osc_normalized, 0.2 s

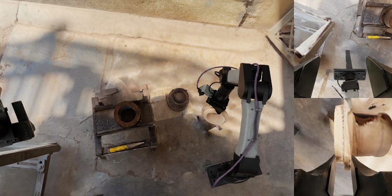R 284 -420 129, -27 24 -93, 70 -62 -36, 25. L 283 354 672, 48 0 -88, 0 -100 0, 86. Camera 100 16 1328, 27 -7 -96, -24 -97 0

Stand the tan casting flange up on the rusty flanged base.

[-0.044, -0.008, 0.180, 0.010, 0.077, -0.097, 1.00, 0.000, 0.000, 0.000, 0.000, 0.000, 0.000, -0.99]
